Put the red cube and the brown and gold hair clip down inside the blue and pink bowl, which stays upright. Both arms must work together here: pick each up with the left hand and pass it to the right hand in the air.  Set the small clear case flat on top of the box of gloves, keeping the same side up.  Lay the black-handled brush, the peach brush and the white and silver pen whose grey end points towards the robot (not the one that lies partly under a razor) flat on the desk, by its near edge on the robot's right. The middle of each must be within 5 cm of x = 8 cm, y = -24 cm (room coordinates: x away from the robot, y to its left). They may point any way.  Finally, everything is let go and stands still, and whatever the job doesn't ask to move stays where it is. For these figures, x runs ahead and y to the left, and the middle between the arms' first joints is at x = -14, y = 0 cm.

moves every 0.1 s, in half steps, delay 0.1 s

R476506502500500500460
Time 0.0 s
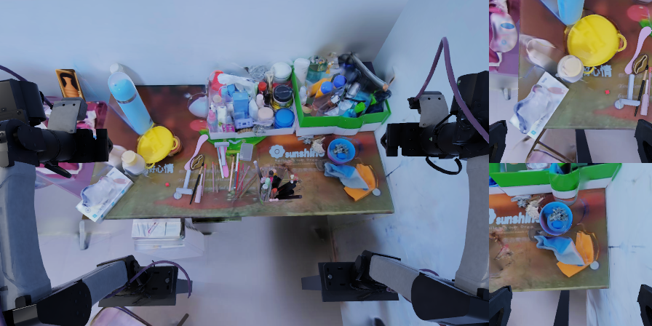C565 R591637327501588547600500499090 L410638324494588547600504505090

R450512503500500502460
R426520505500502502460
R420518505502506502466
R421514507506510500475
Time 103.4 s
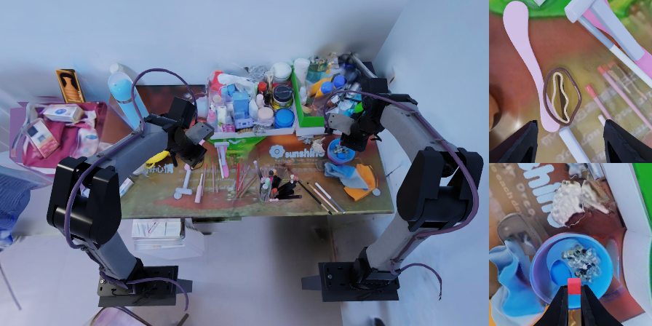C565 R578692355488598515540491591008 L459696347513597522579503439046

R514574495493504491493 L482526507503488516500
R510566495492504493493 L484524507503490512500
R507562492492504495493 L488526505503492510500
R505558490490502497493 L490522505503494510500
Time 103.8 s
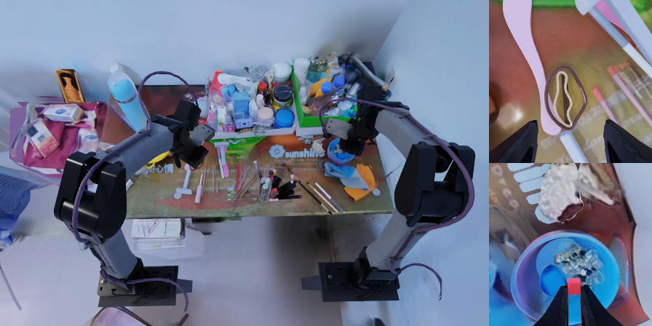C565 R580699356492598516541488590008 L458700347508597521582506443046

R505554486488502497493 L490520503503496508500
R505552486488502497493 L492518505503496508500
R503554482488502497493 L490518503503496508500
R503554480488502499493 L490518503503496508500
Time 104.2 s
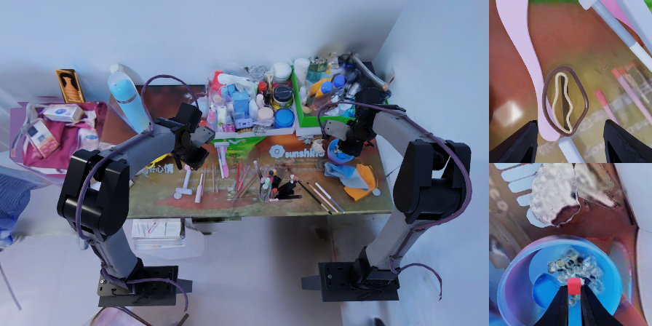C565 R580703357493598517541487590008 L458703347507598521582506444046

R503548480488502499493 L490514503503496508500
R503542482488502499493 L490508503503496508500
R501538482488502499493 L492504505503496508500
R501536480486502499493 L490502503503496508500
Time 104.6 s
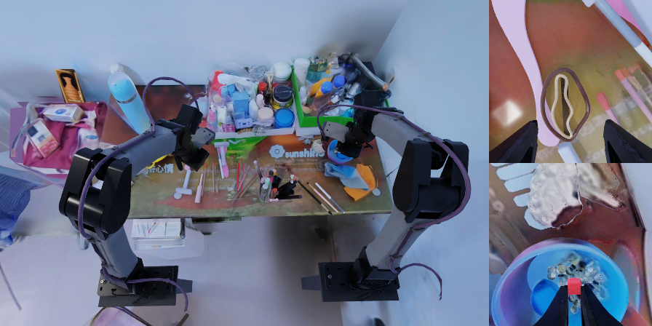C565 R580704357493598518541487590008 L458704347507598521583506444046

R501536478486502499493 L490502503503498508500
R503536478486502499493 L490502503503498508500
R503536478486502499493 L492502503503498508500
R501536478486502499493 L492502503503498508500
R501536478486502499493 L490502503503498508500
R501536478486502499493 L490502503503498508500
R501536478486502499493 L490502503503498508500
R501536478486502499493 L490502503503498508500
R503536478486502499493 L490502503503498508500
R503532478488502499493 L492502503504498506500
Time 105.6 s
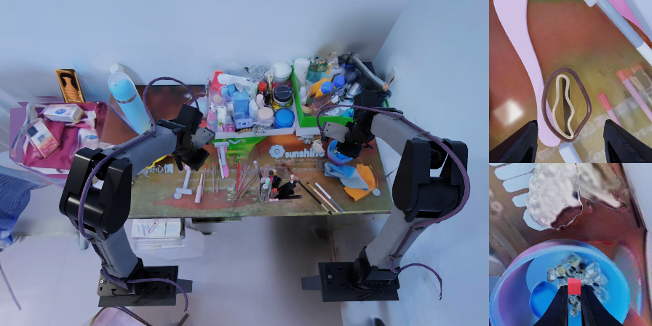C565 R580706357493598517541488590008 L458704347506598521583507444046

R503520484492502497493 L494502502
R501508490 L496502500
R502506494
R502506494
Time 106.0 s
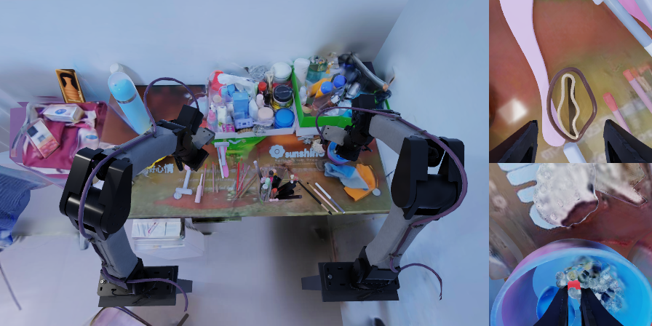C565 R580708356493599514542490590008 L457704347504597522583510445046

R502506494
R500506494
R502506494
R500506494
R500506494
R500506494
R500506494
R500506494
R500506494 L500502500
R500506494 L500508500
R500506496 L498512502500502500500
R500504496 L498514502
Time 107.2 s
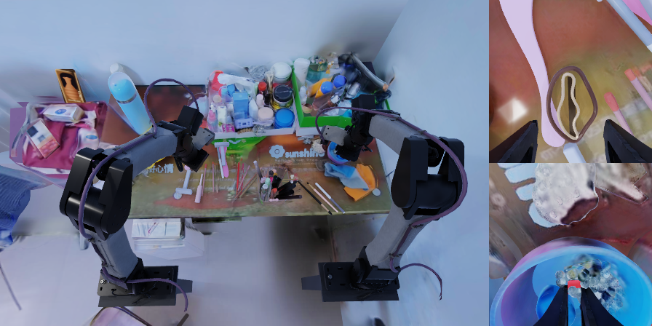C565 R581708355494599513542490590008 L457705347503597522583510445046

L498516504
L498518502
L498520502
L498520502
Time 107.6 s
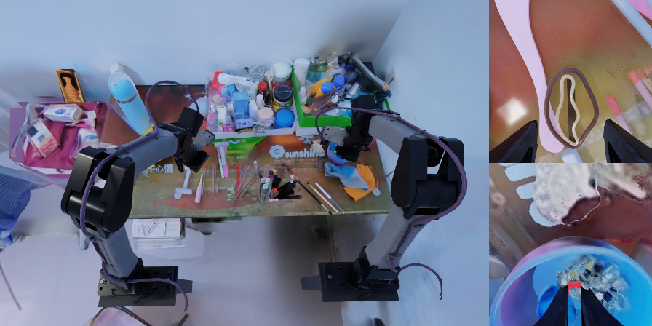C565 R581709355494599513542491590008 L457707347503597522583510445046

L498518502
L498518504
L498516502
L498514500
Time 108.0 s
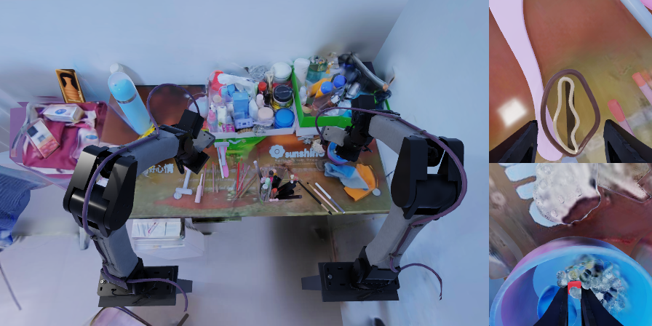C565 R581709355494599513542491590008 L457709347503597522583510445046

L496512500
L498512500
L498510502
L498508500
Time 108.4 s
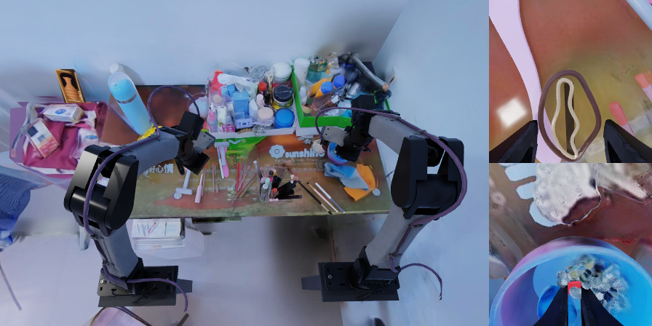C565 R581709355494599513542491590008 L457711347503597523583510445046

L498506500
L498506500
L500500500
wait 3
L500500500500500500468
L500500500500500500468
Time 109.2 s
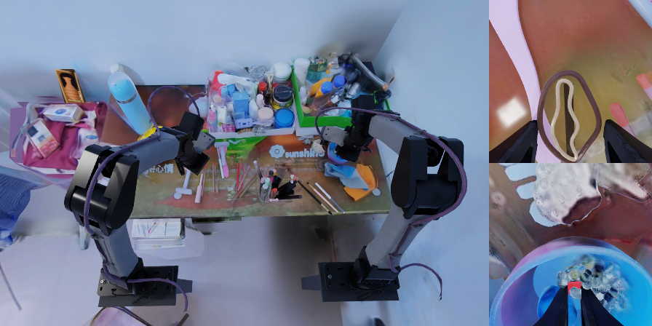C565 R581709355494599513542491590008 L457711347503597523583510445031

L500500500500500500483
L500500500500500500487
L500500500500500500487
L500500500500500500487
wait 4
R500500502500500500522 L500476500
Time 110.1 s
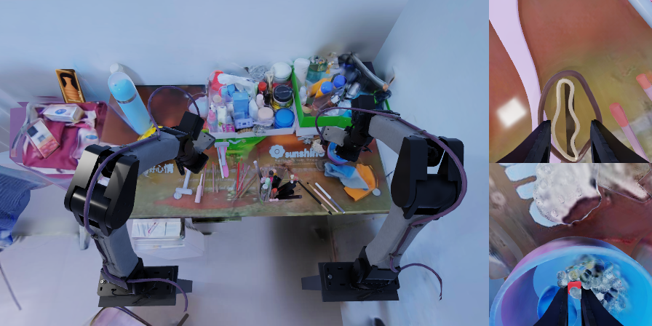C565 R581709355494599513542491590008 L457711347503597523583510445027

R500500500500500502522 L500450500
R500474502500500500517 L500414500508502495490
R500448502 L504380506519504487490
R492404501499502508500 L504360506532506476490
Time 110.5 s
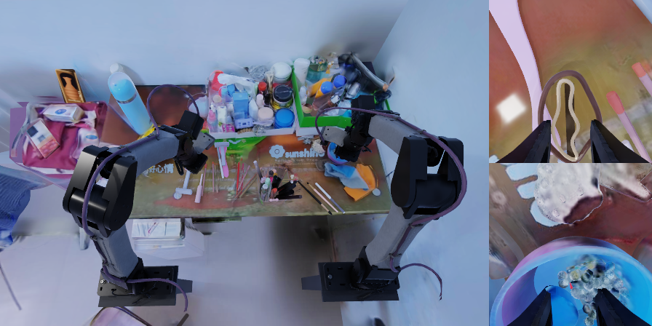C565 R581709354494599512542492590029 L456707346503598522583510445027

R484364503501506514500 L502362500536508468490
R454344495502512526500 L503380484536510464490
R427344479500518538500 L507392482536510464490
R398362463493520548500 L521392485539512460490
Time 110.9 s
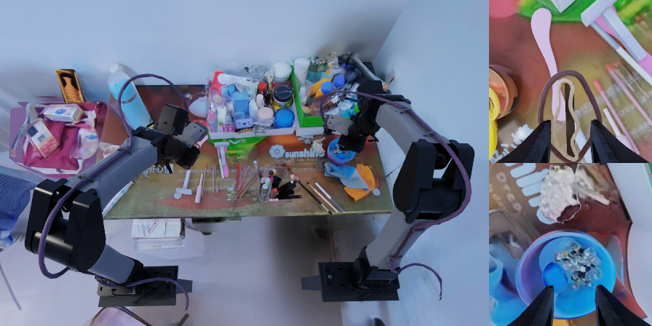C565 R579693357489599513546493589029 L456688344515591538583509445027

R381376456489520553500 L533386490543514459490
R369384453488522555500 L547388491545512457490
R365384455492524558500 L559390490545512457490
R374396462495524552500 L569410494541510461490
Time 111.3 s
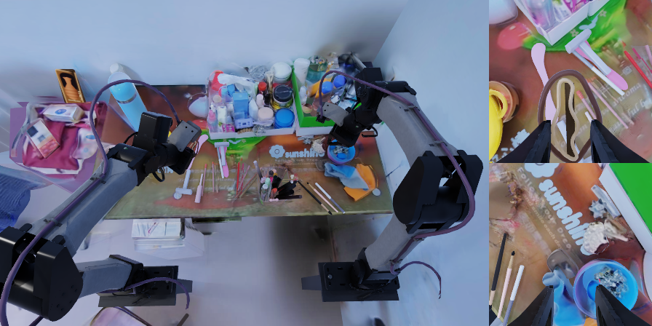C565 R563679352470595510554508584029 L458675340532579552582505442027

R386406473497522548500 L576424501539510462490
R395420477497520544500 L574436505534508464490
R425438485500516536500 L553444509528504472490
R425442487500514534500 L553446513530504472490
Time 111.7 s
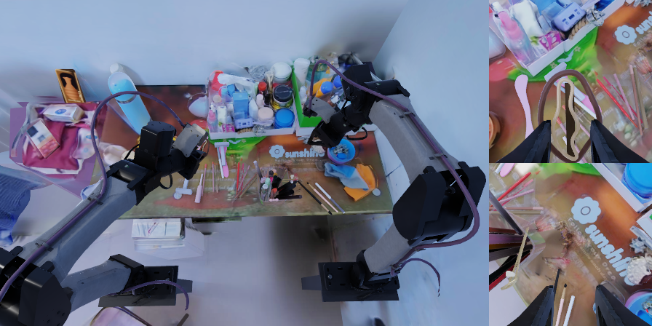C565 R545670347452587510559524577029 L469670337545567560579502439027

R421444487502514536500 L559448514534504470490
R405440486504514538500 L569456511538504468490
R425444489504512532500 L553454513534502472490
R422440495506512534500 L546458527534500474490
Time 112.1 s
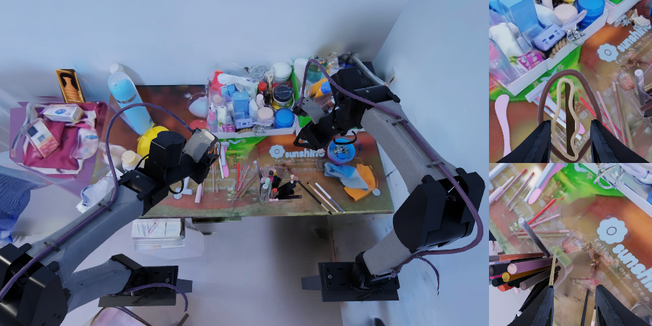C565 R533667344443582510560533572029 L478671335553557563576500435027

R418442499506514536500 L546470537532498474490
R404444492505514540500 L552490535532500474490
R422444495506510534500 L542488527525500480490
R422440503508512535500 L527466524523498481490
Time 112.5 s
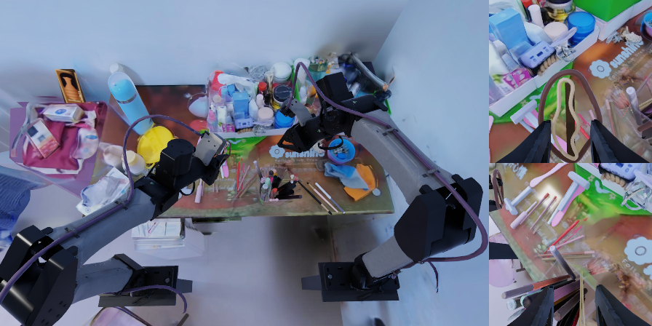C565 R524666342436576512561541568029 L483675338557550566576500435027

R417440507510514537500 L514442525523496483490
R408444500508514539500 L509446521521498485490
R424442501508510535500 L507456514515498489490
R435444512510510533500 L505462510513500491490
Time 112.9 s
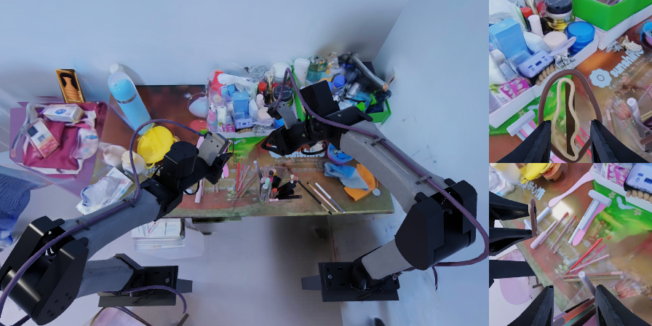C565 R512665340429569515561549563029 L485674340558544569576500436027

R445448516512510529500 L505466508511500491490
R447456513512506525500 L505466508511500491490
R451458511513504523500 L505466508511500491490
R459460515513504521500 L505466508511500491490
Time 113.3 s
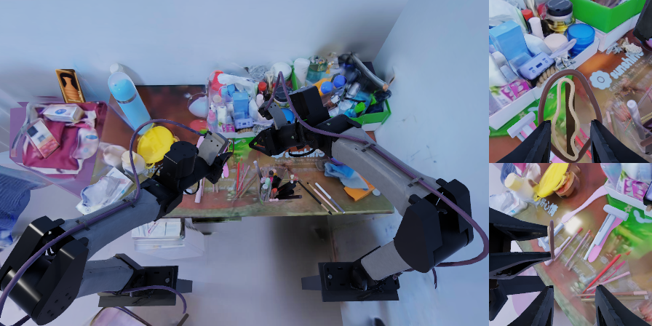C565 R504664341424562518559555560029 L485673340558544569577500436027

R467466514511504517500 L505468508511500491490
R471470514511504515500 L503470508510500493490
R473476512511502513500 L502476506508500495490
R475480512509502513500 L502482504506500496490
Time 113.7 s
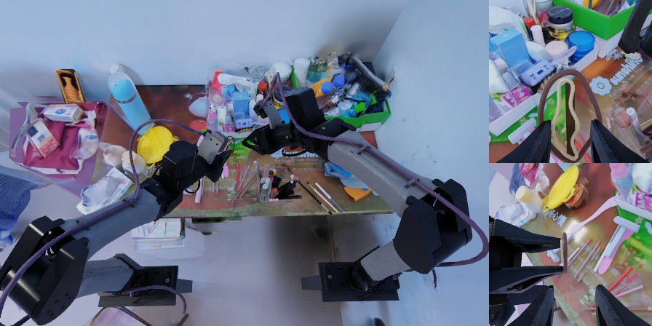C565 R500662341421558520557557559029 L486671341559540570577500436027

R475482514509502511500 L500484502
R479482513509502509500 L500486502
R485480511509502509500 L500486502
R489480511510500507500 L500486502
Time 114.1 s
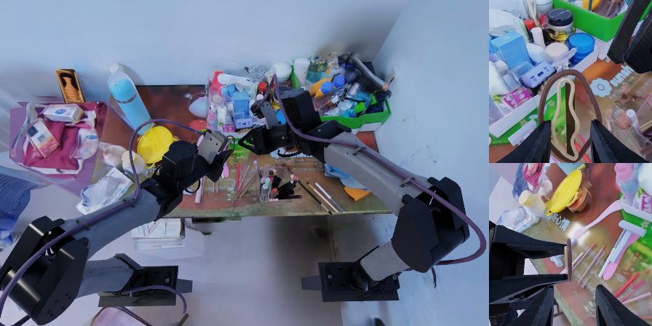C565 R498663341420557521556559558029 L486671341559540570577500436027

R493480512510500507500 L500486502
R493478512510500507500 L500486502
R493478512510500507500 L500486502
R493478510510500505500 L500486502
R493480510510500505500 L500486502
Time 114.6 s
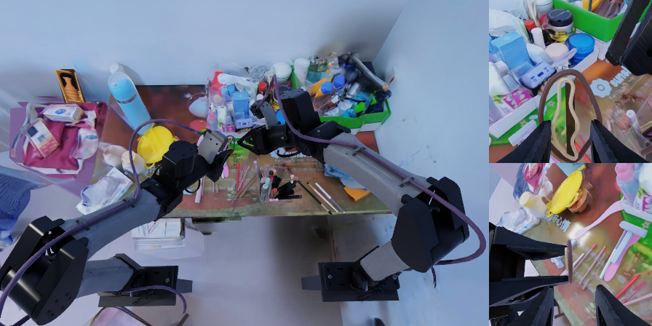C565 R497663341420556521556559558029 L486671341559540570577500436027

R493480510510500505500 L500488502
R493480510510500505500 L500490502
R493478510510500505500 L500494500
R493480510510500505500
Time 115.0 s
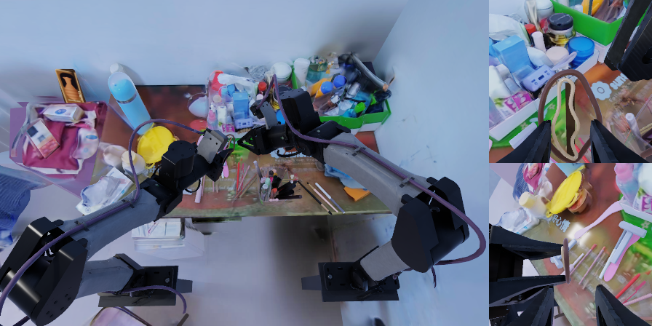C565 R497663342420556521557559558029 L486670341559538571577500436027

R493480508510498505500
R493480508510498505500
R493480508510498505500
R493480508508500505500
R494480506508500505500
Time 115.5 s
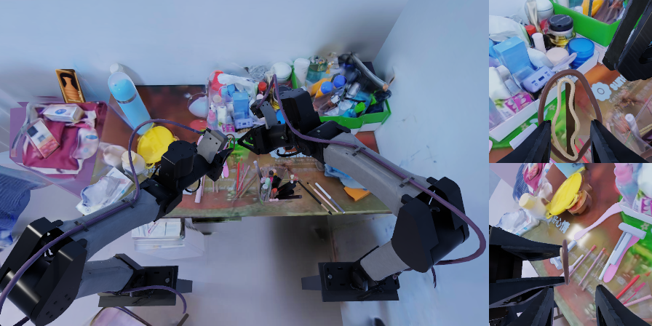C565 R497663342420556522557559558029 L486670341559538571577500436027

R494482506508500505500
R494482506508498505500
R494482506508498505500
R496482506508498505500
R496482506508498505500
R494482506508498505500
R494482506508498505500
R496482506508498505500
R485488509508498505500
R475492512508498505500
R469496514508498505500
R469494514508500505500
R473484518510500507500
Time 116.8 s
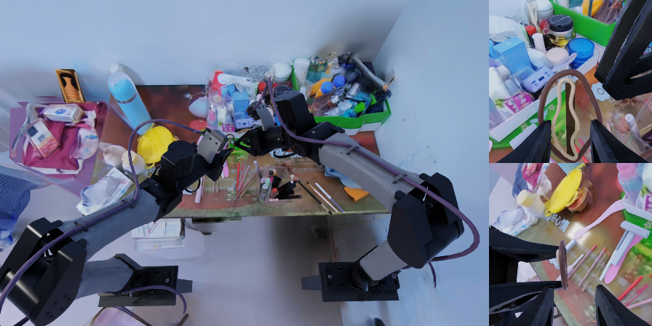C565 R495666342420557520557559558029 L486670341559538571577500436027

R479474519512502507500
R479474521512502507500
R477472521512500507500
R475474520511500509500
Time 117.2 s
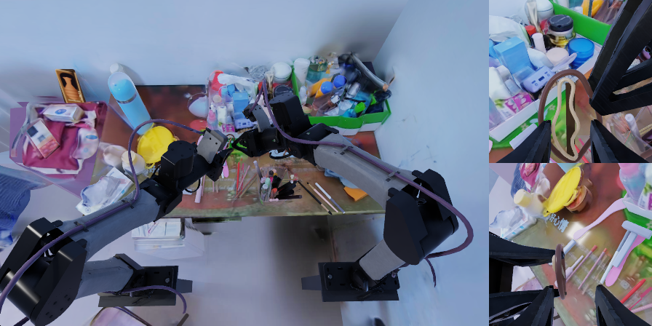C565 R493668342421557520557559557029 L486670341559538571577500436027

R475476520512500507500
R479472517512500507500
R483470517512500507500
R487468515512500507500
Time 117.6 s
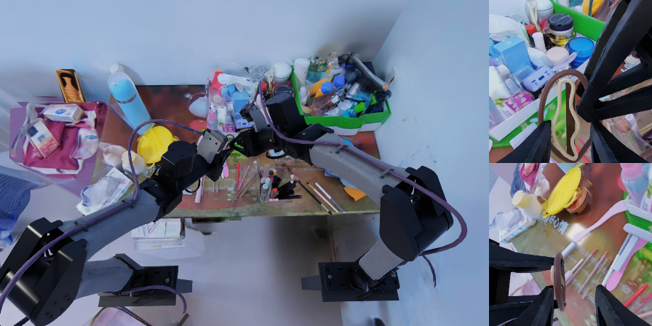C565 R491669343421557521557559558029 L486670341559538571577500436027

R487468513512500507500
R489468513512500507500
R487468513510500507500
R489468513510500507500
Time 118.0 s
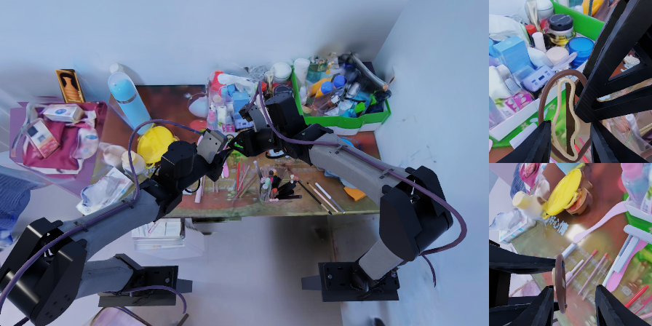C565 R491669343421557521557558558029 L486670341559538571577500436027

R489470513510500507500
R489468513510498507500
R489468513510498507500
R489468513510498507500
R489470511510500507500
R489470511510500507500
R491474509510500507500
R491476509508498507500
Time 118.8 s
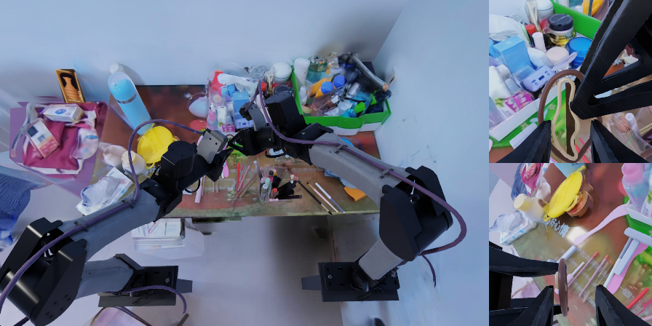C565 R491668344420556522557558558029 L486670341559538571577500436027

R491476509508498505500
R493478508508498505500
R493478508508500505500
R494482506506500504500
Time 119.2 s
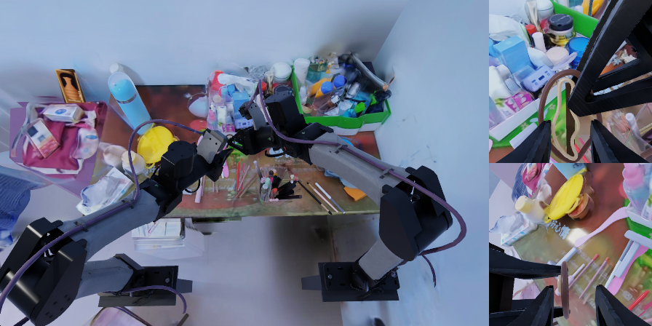C565 R490667344420556522556558558029 L486670341559538571577500436027

R494480506506500504500
R494482506506500504500
R494482506506498504500
R494482506506498504500
R494480506506498504500
R494482506506500504500
R494480506506500504471
R494482506506500504471
R495482508506500502489
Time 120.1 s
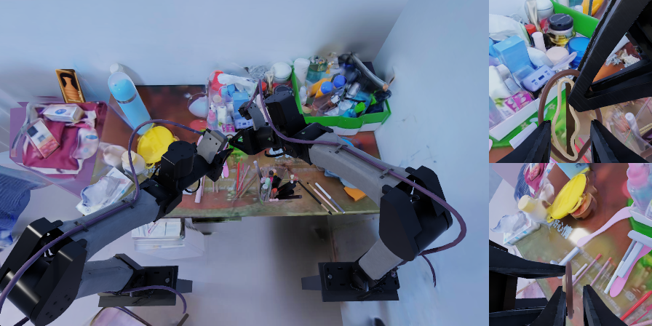C565 R489666343419555521555559560004 L486670341559538571577500436027

R503486512506502500500
R503486512506502502500
R503486512506504502500 L502496502
R501486512506504502497 L502496502
R501486512506502500497
R503486512506504500497
R503486514506504502497
R503486512506504502497 L502496502
R503486512506504502497
R503486512506502500497
R503486512506504500497
R503486512506504502497
R503486512506504502497
R503486512506504502497
R503486512506504500497
R503486512506504500497
R503486512506504500497
R501486512506502502497 L500498502500500500518
R501486512506502502497 L500498502500500500518
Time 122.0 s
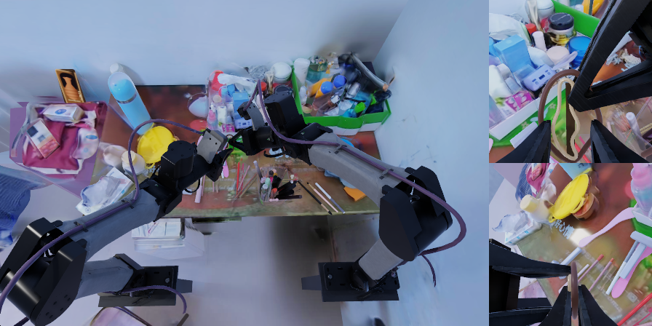C565 R489666343419555521555559560004 L486670341559538571577500436030

R501486510506502502497 L500500500500500500514
R499486508 L496516494
R499488508 L495520492
R499486508 L495520492
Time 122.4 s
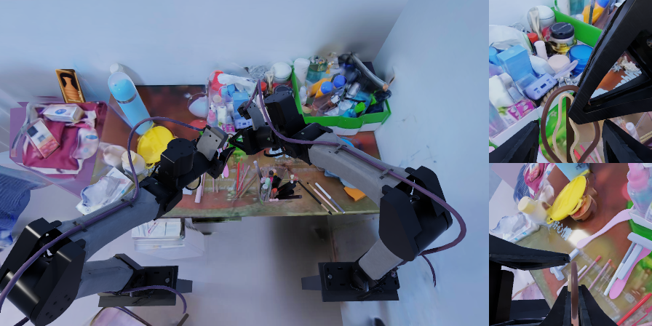C565 R489666344419555522556558559004 L486667342559536572577501436044

R499486508 L480512475
R500486506 L465502458
R518476503 L437498454494500504500
R534466498504500500497 L417508456492500505500
R537462492 L420540467485502509500
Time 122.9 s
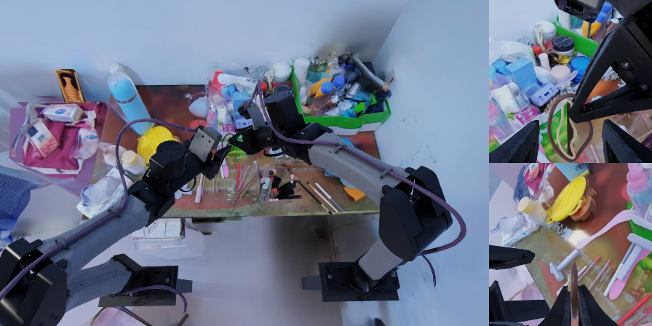C565 R490667344420555522556558559005 L480657339560528575578502437044

R561452490509496489497 L424560463479504513500
R577448487513492479497 L428562459477508513500
R579450487514490475497 L433556458479508511500
R587456490516488471497 L458556461479510509500
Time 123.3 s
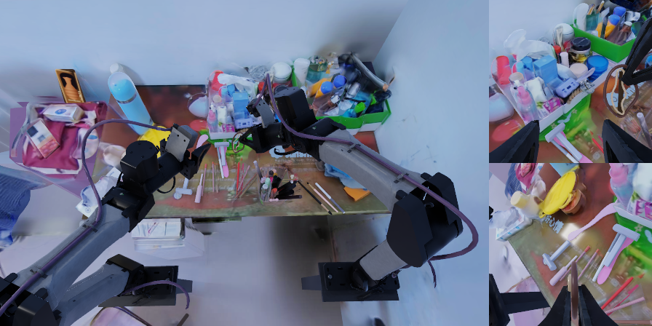C565 R498663344423560523560554560005 L468656339557529577580503440044

R595470488514488465497 L488564463479512509500
R591480488512488465497 L500570468477510509500
R597484490512488463497 L500568474480506507500
R599484490512488463497 L498564476480506507500
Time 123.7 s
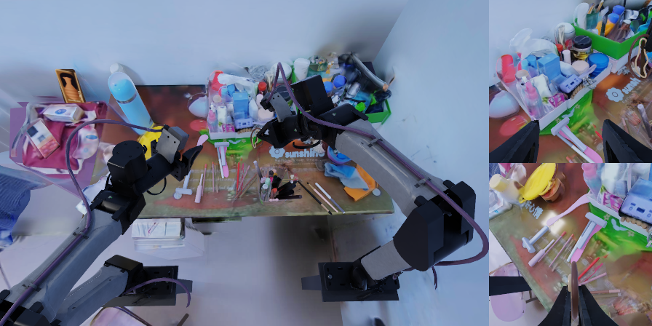C565 R510660345433570524565541564005 L465655337559530575578503438044

R593482492512488465497 L497562478482504507500
R595484492514488465497 L497560478482504507500
R597488494514486463497 L495560480482504507500
R591490494512488467497 L495560480482504507500
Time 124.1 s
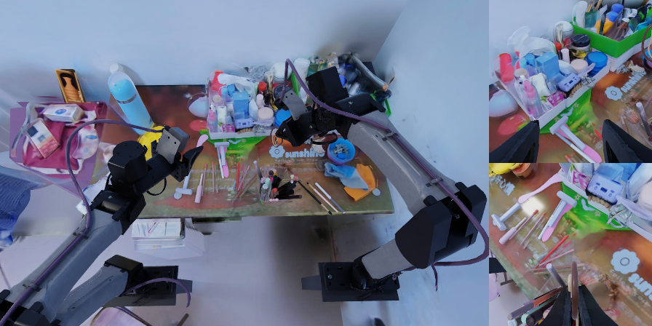C565 R524660346445580524569526568005 L466656337559530575578503437044

R592494498514488465497 L495560480482504505500
R594498500514486463497 L495558480482502505500
R586498500514488465497 L495558480482502505500
R590502502514488465497 L495558480482502505500
